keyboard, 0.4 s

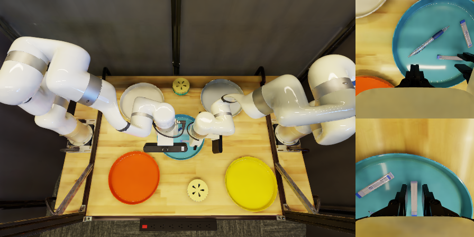R 83 983 270, -9 100 1, -6 0 -100, 22. L -46 906 277, 0 100 3, 100 0 0, 0. Camera 1015, 0 93 37, 100 0 0

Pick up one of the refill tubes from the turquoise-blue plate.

R> d1 f4 x1
